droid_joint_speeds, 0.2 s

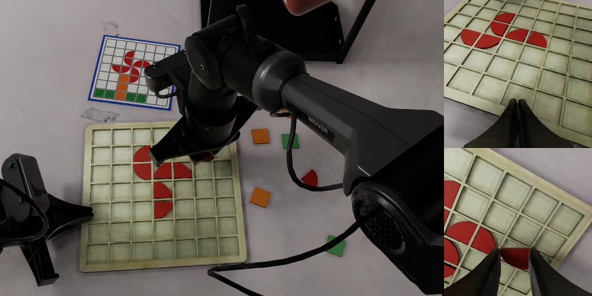R joints 37 122 -89 3 58 3, 338 -50 43, 4 4 -100, 54 -84 -1, 23. L joints -5 119 -22 64 -59 -7, 251 111 15, 30 -78 -55, -93 -37 2, 0. Camera 5 -1 702, 45 -10 -89, -3 -99 10

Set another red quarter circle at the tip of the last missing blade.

[0.18, 0.10, -0.17, 0.06, 0.05, 0.53, 0.88, 0.00, 0.00, -0.01, 0.02, 0.01, -0.03, 1.00]
